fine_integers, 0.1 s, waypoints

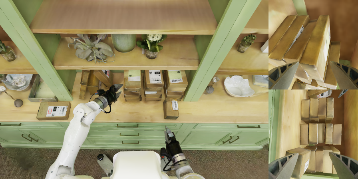R 335 -185 117, 96 25 -15, 14 4 99, 57. L 579 90 189, 74 -58 -35, 28 -22 94, 56. Camera -3 3 1085, 54 0 -84, -1 -100 -1
33518,-18518,11729,11647,15207,13058,5704,57868,8980,18859,17796,8655,6014,5600

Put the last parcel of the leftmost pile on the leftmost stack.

33507,-18507,11692,11695,15156,13120,5700,57253,9780,20268,17801,8750,5967,5698
